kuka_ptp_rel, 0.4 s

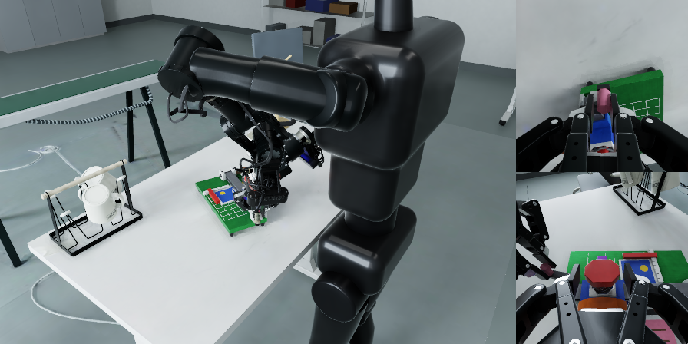R joints 55 -18 -11 98 64 1 22, 304 56 119, 39 78 -50, 89 -45 -1, 59. L joints -94 21 46 -125 -121 -8 -40, 232 127 79, 26 -24 -94, 69 72 1, 20. Camera -257 801 704, 50 -69 -52, -81 -59 0

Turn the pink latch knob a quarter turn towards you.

R: GRIP(57.7)
L: PTP_REL {A1 -0.74, A2 -5.37, A3 -0.59, A4 -0.49, A5 -8.88, A6 -8.19, A7 -3.15}
L: GRIP(19.0)
